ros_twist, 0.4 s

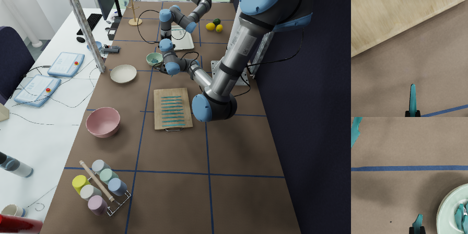R 480 -97 91, 0 0 -100, 100 -1 0, 10. L 420 96 91, -12 -34 -93, 94 -33 0, 9. Camera 375 1115 994, 2 -57 -82, -100 -3 0

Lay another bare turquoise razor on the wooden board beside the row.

right_twist: {linear: {x: 0.146, y: -0.011, z: -0.090}, angular: {x: 0.00, y: 0.00, z: 0.00}}
right_gripper: {position: 0.000}
left_twist: {linear: {x: 0.052, y: 0.199, z: -0.060}, angular: {x: 0.01, y: -0.01, z: -1.28}}
left_gripper: {position: 0.000}
